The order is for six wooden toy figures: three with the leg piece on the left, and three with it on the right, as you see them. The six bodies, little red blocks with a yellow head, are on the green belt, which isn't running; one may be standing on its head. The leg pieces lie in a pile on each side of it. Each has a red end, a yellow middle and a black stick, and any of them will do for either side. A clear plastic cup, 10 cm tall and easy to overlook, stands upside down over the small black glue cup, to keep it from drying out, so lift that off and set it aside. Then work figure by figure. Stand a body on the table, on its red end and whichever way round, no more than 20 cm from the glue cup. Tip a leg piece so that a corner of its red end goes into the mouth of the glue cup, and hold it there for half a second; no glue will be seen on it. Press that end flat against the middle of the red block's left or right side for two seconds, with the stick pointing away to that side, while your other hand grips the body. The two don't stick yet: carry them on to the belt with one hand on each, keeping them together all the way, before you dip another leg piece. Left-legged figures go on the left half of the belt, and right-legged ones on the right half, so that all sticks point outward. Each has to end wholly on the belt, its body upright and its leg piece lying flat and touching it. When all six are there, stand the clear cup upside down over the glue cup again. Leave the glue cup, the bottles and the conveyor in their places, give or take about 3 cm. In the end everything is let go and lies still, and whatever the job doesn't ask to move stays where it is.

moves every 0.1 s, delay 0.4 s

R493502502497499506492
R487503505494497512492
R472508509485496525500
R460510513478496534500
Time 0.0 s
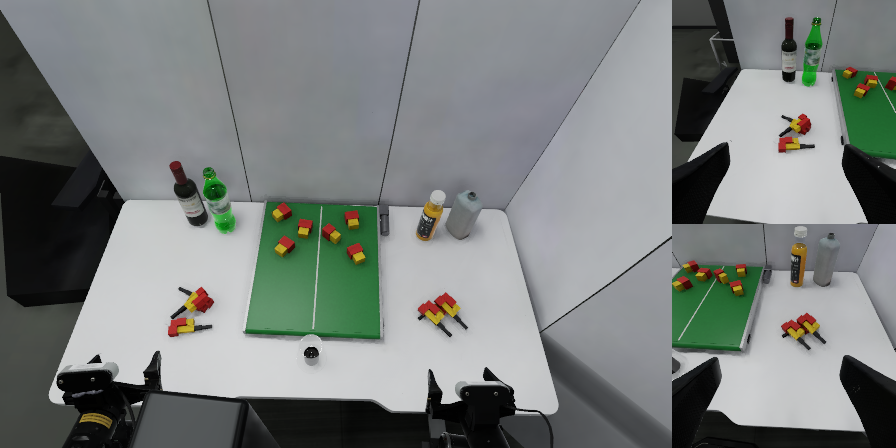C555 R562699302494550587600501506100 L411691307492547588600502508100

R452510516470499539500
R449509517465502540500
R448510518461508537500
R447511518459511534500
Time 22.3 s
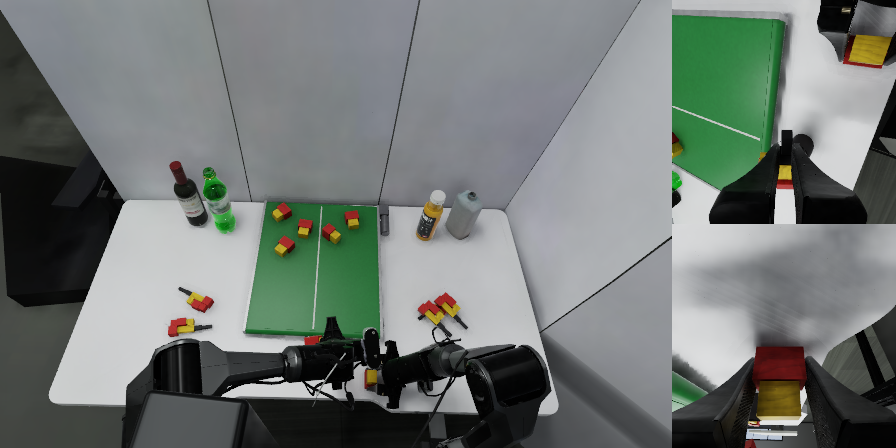C555 R529754314451587506496505400037 L505731324499592539509539408011

R502506494497500499490 L495518499
R502506494497500499490 L496513500
R502506493497500499490 L495510500
R502506494497499499490 L495509500
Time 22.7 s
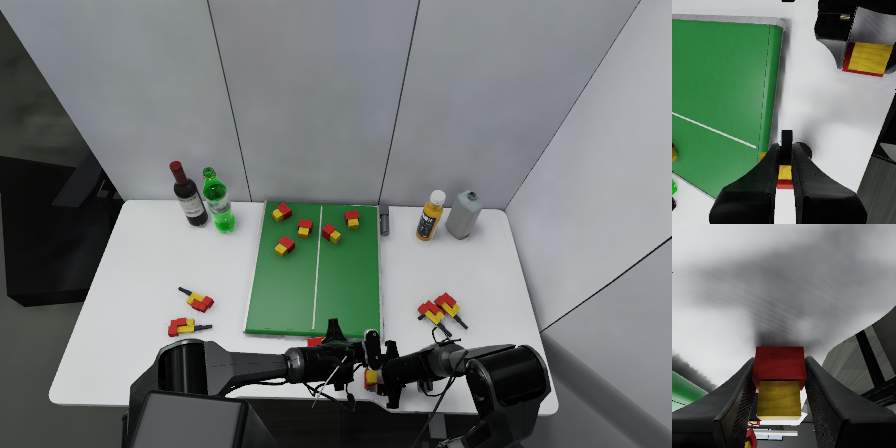C555 R529754314451587507495505400037 L507735324501592539510539409011

R503506494497499499490 L495508500
R503506493497500499490 L495508499
R502506493497499499490 L495507499
R502506493497499499490 L496505500
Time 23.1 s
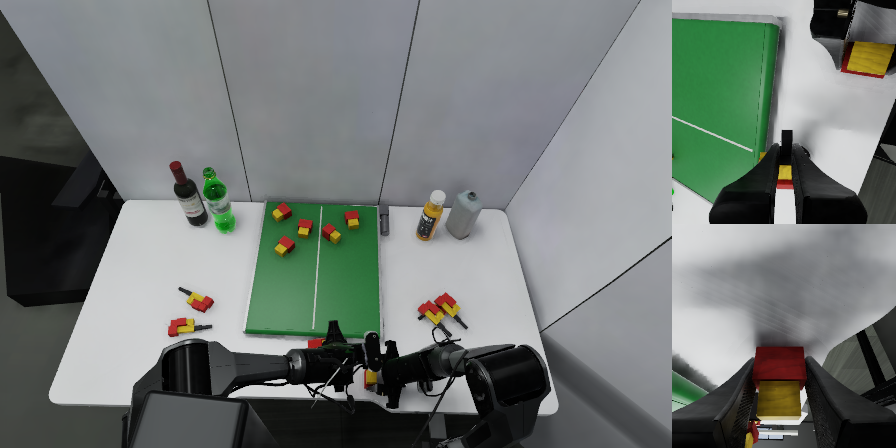C555 R528754314450587507495505400037 L507737324501592539510539409011

R502506493497500499490 L498502500
R502506493497500499490
R503506493497500499490
R503506493497500499490
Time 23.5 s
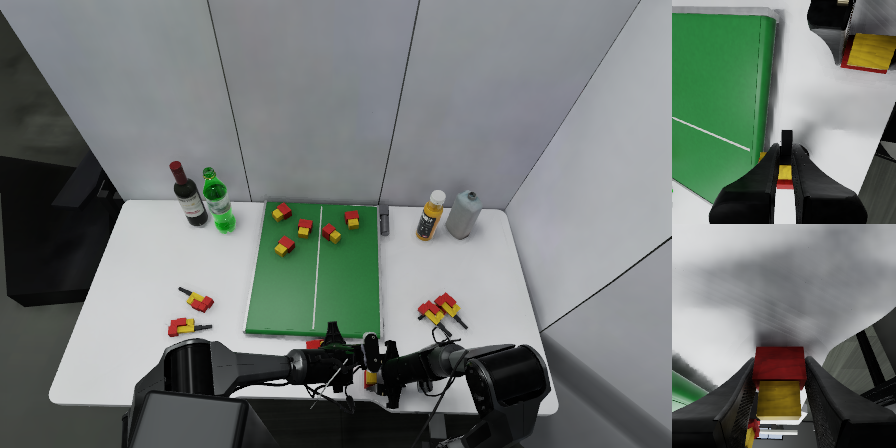C555 R528754314450586507495505400037 L506738324499592539509539408011

R503506493497499499490
R503506493496499499490
R502506493496500499490 L500494500
R502506493496500499490 L500488500499499499490
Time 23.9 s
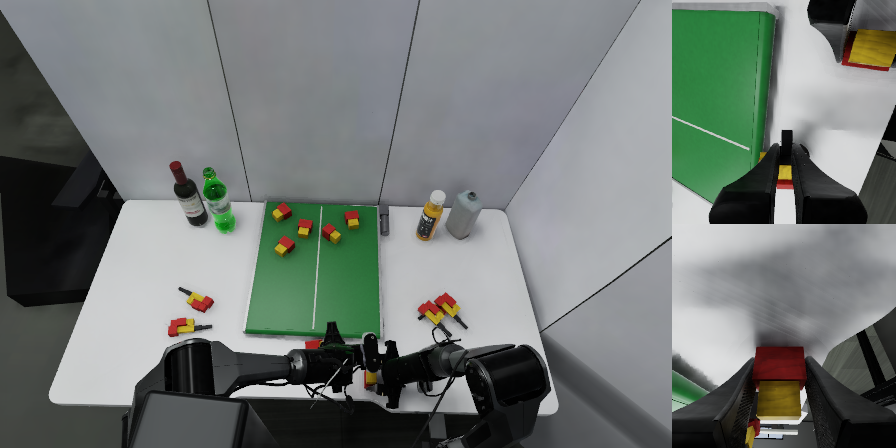C555 R528754314450586507495505400037 L505739324498592539509539408011

R502506493497499498490 L500482499495493494490
R502506493497500499490 L500475497492486489490
R503506494497500499490 L500478494485473481490
R502506493497499499490 L500484493480464476490
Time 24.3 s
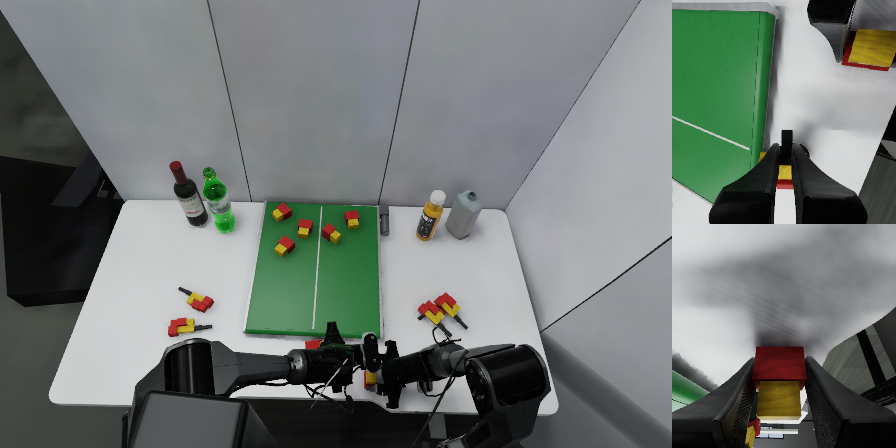C555 R528754314450586507495505400037 L505739324499592539509539408011

R503506493497499498490 L501491491476457474490
R503506493497499498490 L503496490474455473490
R503506493497500498490 L503499490473453475490
R502506493496500499490 L504500490473453476490
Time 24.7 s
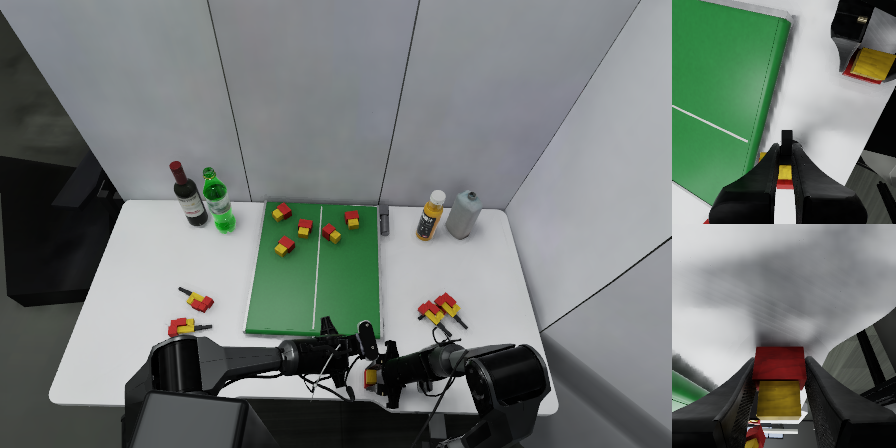C555 R528754314450586507495505400037 L505734323504595530529528409011

R502505493496500499490 L505501491473452479490
R502505493496500499490 L505501492473451481490
R503506494497500498490 L505503493473450483490
R503506494497499498490 L505504494473449485490
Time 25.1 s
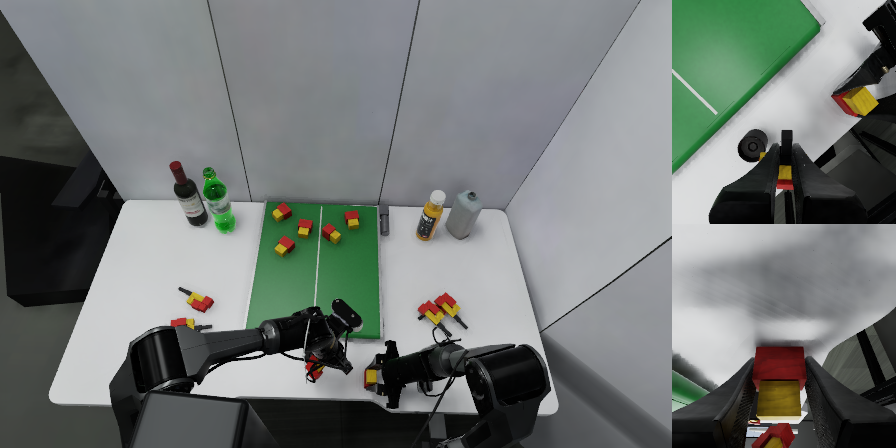C555 R528754314450586507495505400037 L504733322518598509574492433011

R503506493497499499490 L505507495473449487490
R502505493497499499490 L505508496472449488490
R502505493497499499490 L504510496472448490490
R502506493497499498490 L504513497472448492490
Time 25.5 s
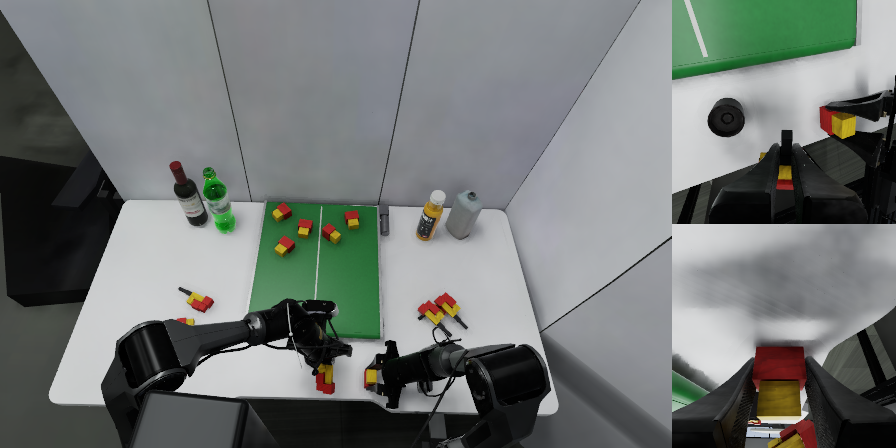C555 R528754314450586507495505400037 L504736319534594495593466488011

R503506493497499498490 L503517497472448495490
R503506493497499499490 L502521497472448497490
R502505493497499499490 L501524497473449499490
R502506493497499499490 L501526496475450501490
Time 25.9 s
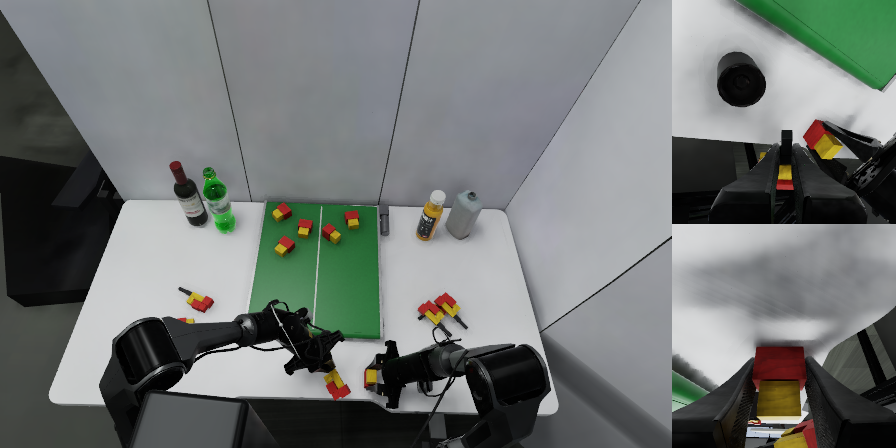C555 R528754314450586507495505400037 L504741318547588491579463550011

R502506493497499498490 L501522496480460501490
R503506494497499498490 L501518496485470501490
R503506493497499499490 L501510497491483501490
R502505493497499499490 L502504497495492500490
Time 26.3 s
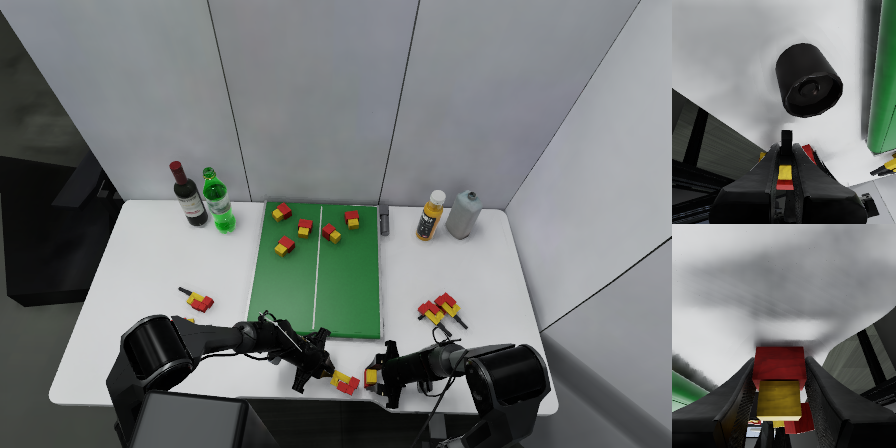C555 R528754314450586507495505400037 L503748317552585495536484592011

R502505493497499499490 L502501497498497500490
R502506493497499498490 L502500497
R503506494497499498490 L502500497
R503506493497499499490 L502500497
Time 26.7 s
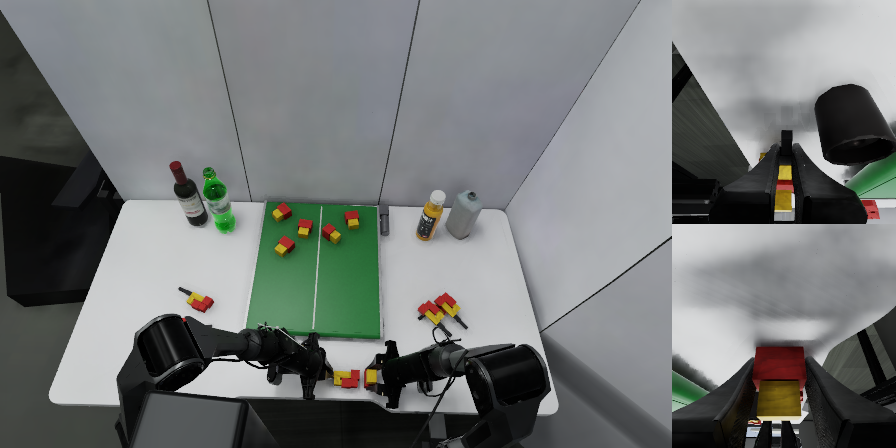C555 R528754314450586507495505400037 L502754317550586499505498600011

R502505493497499499490 L501500498
R502505493497499499490
R503506493497499498490
R503506494497499498490
